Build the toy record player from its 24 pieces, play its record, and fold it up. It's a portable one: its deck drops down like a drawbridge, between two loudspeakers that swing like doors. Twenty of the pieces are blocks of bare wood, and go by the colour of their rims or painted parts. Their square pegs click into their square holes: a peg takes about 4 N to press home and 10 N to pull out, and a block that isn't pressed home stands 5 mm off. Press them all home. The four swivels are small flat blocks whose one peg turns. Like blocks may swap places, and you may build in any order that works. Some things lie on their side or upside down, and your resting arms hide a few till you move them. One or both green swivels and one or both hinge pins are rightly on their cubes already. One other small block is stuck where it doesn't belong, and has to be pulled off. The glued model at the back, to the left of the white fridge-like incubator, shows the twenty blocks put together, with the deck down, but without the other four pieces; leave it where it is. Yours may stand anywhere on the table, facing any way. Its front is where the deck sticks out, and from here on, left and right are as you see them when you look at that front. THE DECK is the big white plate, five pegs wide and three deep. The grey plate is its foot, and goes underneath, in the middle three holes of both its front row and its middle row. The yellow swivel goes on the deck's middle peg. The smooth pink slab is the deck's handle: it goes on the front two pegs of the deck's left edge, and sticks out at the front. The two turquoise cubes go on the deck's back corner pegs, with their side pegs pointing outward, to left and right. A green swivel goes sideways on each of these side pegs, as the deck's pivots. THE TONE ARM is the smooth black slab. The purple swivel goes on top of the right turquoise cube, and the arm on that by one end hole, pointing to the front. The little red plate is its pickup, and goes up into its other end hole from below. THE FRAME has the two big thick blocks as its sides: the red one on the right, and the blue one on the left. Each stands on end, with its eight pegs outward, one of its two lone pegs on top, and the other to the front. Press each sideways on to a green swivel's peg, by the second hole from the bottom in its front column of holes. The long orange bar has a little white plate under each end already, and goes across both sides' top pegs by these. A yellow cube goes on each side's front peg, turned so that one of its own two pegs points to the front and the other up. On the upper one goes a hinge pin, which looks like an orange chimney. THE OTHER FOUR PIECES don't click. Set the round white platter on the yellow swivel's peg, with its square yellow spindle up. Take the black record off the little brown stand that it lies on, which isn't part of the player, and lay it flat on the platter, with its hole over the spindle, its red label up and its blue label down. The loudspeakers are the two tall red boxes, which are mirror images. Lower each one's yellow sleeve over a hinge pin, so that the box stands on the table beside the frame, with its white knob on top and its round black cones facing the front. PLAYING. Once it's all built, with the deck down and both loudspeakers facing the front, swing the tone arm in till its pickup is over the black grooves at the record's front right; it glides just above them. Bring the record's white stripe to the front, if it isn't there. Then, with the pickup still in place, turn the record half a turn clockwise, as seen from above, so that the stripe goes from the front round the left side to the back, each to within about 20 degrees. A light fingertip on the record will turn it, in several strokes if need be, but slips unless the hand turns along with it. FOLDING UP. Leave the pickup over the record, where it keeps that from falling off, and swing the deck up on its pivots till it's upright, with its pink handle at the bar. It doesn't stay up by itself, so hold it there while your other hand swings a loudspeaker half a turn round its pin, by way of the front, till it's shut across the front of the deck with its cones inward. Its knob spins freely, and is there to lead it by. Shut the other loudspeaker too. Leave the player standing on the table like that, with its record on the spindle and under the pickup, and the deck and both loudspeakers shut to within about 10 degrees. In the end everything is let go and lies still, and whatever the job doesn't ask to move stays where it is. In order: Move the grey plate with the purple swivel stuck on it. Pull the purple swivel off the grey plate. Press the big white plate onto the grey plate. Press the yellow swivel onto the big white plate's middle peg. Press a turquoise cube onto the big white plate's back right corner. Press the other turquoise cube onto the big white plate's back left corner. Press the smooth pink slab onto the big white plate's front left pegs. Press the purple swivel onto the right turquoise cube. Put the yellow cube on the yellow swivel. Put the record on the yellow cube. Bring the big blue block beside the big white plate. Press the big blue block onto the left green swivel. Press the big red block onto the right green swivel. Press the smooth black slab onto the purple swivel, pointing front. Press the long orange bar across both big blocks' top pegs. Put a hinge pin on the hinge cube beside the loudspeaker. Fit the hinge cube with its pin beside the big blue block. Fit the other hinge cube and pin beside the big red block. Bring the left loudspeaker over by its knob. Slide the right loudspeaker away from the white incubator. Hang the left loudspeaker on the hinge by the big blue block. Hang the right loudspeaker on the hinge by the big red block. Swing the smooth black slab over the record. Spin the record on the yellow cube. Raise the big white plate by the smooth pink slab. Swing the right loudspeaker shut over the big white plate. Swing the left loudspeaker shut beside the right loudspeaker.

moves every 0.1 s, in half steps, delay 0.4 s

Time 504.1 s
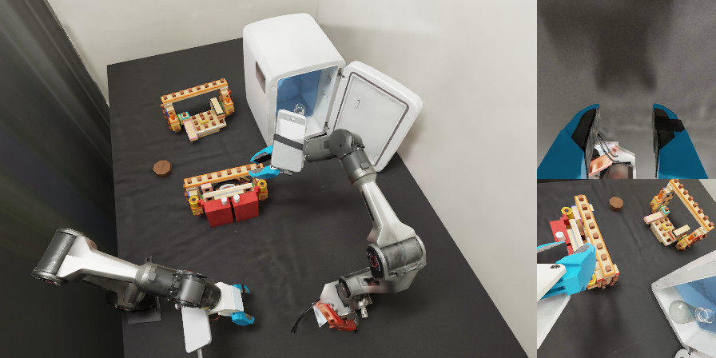C559 R501693384434567534521473594028 L493736292529596503478504598059

R546502536511510489500
R519498522506506496500
R509496516
R507496515
